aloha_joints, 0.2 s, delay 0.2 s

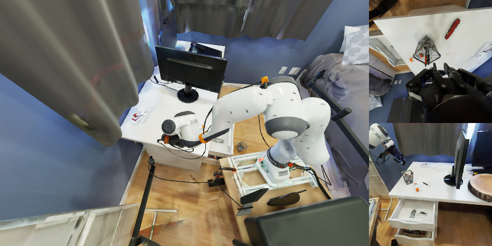R joints 88 30 -20 -109 -32 132 123, 314 545 187, 50 -20 -84, 46 89 6, 31. Camera -216 602 1046, 54 -10 -84, -18 -98 0
[1.534, 0.523, -0.348, -1.908, -0.552, 2.313, 2.142, 0.35]

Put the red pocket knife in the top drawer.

[1.316, 0.660, -0.194, -1.673, -0.173, 2.305, 1.988, 0.35]
